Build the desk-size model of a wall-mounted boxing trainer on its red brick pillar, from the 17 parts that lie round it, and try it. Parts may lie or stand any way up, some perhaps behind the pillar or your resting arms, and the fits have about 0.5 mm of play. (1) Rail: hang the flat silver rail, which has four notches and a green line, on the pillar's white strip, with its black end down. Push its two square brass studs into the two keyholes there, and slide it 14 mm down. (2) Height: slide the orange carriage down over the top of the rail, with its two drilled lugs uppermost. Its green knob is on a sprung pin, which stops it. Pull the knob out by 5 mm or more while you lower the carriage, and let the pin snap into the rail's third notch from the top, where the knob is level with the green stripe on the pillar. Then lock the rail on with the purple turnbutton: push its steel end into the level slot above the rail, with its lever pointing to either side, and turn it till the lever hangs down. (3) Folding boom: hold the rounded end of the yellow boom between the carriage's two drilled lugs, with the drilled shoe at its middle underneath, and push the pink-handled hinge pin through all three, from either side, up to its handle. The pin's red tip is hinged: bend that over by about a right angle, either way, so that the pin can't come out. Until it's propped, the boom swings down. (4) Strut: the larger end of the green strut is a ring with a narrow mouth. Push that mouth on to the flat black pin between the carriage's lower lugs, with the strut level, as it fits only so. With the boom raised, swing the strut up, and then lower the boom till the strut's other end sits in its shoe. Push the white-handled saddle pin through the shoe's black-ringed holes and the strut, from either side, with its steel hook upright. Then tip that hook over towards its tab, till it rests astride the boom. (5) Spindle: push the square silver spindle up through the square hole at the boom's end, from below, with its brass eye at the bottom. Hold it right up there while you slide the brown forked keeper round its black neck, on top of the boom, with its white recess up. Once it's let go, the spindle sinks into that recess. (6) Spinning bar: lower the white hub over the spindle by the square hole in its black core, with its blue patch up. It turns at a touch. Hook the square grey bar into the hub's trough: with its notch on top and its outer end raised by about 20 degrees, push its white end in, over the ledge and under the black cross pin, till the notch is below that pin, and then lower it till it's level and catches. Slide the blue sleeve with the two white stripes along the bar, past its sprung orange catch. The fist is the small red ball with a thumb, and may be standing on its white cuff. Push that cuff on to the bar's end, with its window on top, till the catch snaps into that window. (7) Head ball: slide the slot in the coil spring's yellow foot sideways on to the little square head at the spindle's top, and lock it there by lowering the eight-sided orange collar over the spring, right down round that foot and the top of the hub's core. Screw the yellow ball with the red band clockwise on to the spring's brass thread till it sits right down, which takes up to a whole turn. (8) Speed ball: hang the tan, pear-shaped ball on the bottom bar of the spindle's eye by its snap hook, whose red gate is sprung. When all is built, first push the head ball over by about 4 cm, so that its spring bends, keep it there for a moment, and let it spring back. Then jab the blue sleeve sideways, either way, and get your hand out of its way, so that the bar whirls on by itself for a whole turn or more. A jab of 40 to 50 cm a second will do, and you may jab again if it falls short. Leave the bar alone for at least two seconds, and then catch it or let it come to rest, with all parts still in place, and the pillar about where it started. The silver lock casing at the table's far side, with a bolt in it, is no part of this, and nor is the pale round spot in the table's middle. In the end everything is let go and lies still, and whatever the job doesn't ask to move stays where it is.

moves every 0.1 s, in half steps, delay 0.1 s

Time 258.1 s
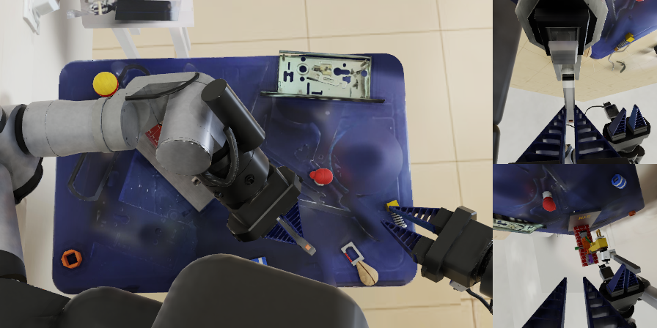C579 R554736274427552544439479423024e598690178 L521734265548577458568498573012e421689290

L494504508
L494504508
L495504505
L497502505
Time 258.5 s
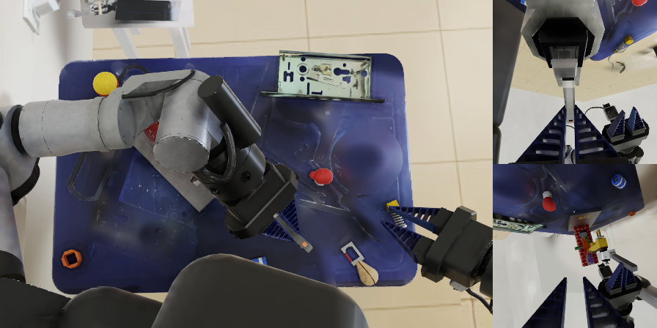C579 R554736274427552544439479423024e598690178 L520734266548577458568498573012e420689289

L497502505
L495502505
L493504506
L492504508
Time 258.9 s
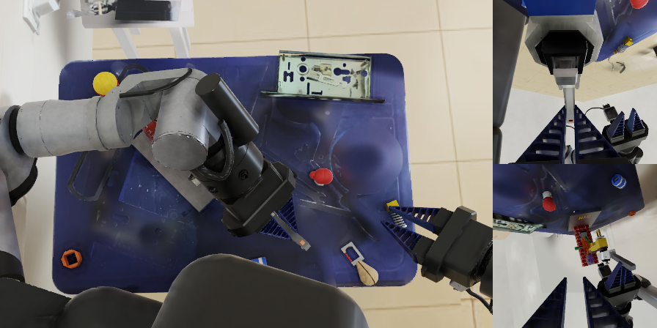C579 R554736274427552544439479423024e598690178 L519735267548577458568498573012e419689289

L494504508
L495504507
L497502505
hold
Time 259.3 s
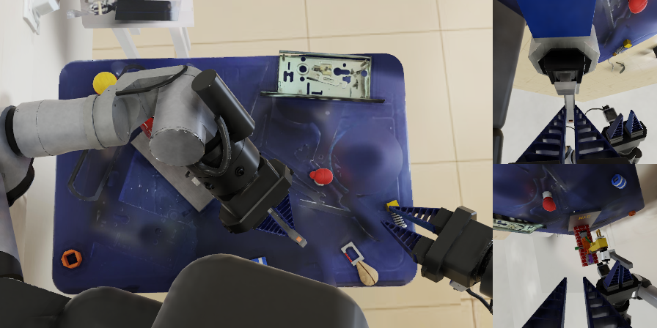C579 R554736274427552544439479423024e598690178 L518736268548577458568498573012e418689289

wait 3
L498504500506500507490
L500508500511500512490
L503508495516502517490
L503510493519502520490
